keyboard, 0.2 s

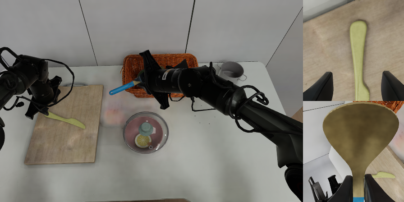R -29 500 400, -56 65 52, 34 75 -56, 10. L -359 648 404, -20 98 7, 35 0 94, 45. Camera 750, 0 84 55, 100 0 0

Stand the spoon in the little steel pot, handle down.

R> d37 r8 w38 i9 l7 x5 L> x1
